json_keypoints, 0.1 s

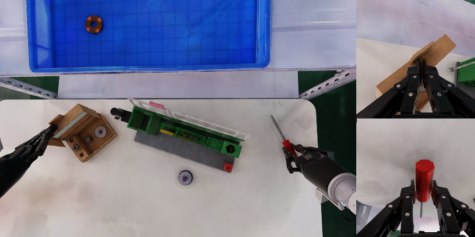R 469 -269 36, 36 19 -91, -47 88 0, 21. L 497 466 175, 72 -26 -65, 2 -92 38, 0. Camera 470 4 870, 10 11 -99, 5 -99 -11
{"right": {"points": [425.8, -292.3, 145.9, 478.6, -287.6, 36.2, 459.1, -251.0, 36.2]}, "left": {"points": [410.7, 497.0, 253.0, 497.1, 457.1, 179.2, 496.8, 475.6, 171.6]}}

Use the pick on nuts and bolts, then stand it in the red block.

{"right": {"points": [419.8, -291.6, 157.2, 467.9, -275.1, 48.1, 457.0, -258.3, 47.6]}, "left": {"points": [420.6, 499.8, 255.2, 507.7, 459.8, 182.2, 507.4, 478.2, 174.4]}}
